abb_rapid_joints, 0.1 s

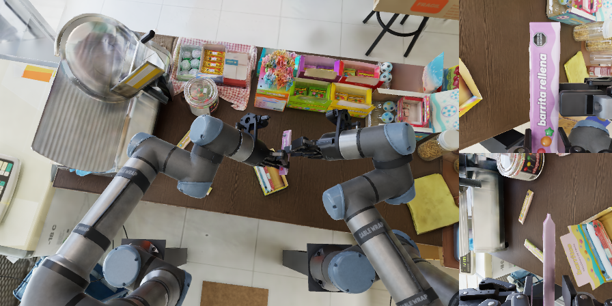R joints -67 -66 -132 -46 128 39, 339 -157 293, 9 71 -70, -8 -70 -71, 32. L joints -113 -82 -118 -54 47 -22, 300 -130 282, -8 -70 -71, -8 -71 70, 28. Camera 66 6 1203, 28 2 -96, 3 -100 -1
T_ROB_R: MoveAbsJ [-66.5,-65.6,-131.9,-45.6,128.0,39.4], vmax, fine, tool0;
T_ROB_R: g_MoveTo 32.3;
T_ROB_L: MoveAbsJ [-112.8,-82.2,-118.5,-54.1,47.3,-22.3], vmax, fine, tool0;
T_ROB_L: g_MoveTo 28.3;

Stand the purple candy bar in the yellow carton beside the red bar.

T_ROB_R: MoveAbsJ [-66.2,-65.6,-131.9,-45.7,127.5,39.5], vmax, fine, tool0;
T_ROB_R: g_MoveTo 0.0;
T_ROB_L: g_MoveTo 0.3;
